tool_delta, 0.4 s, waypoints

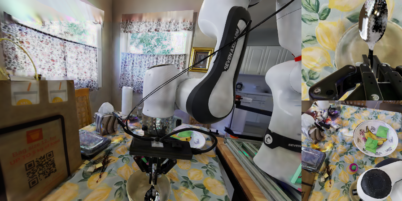R 31 318 324, 1 100 0, -100 0 5, 12. Camera 414, 2 20 98, 100 -8 0

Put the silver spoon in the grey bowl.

R498511511499500500488
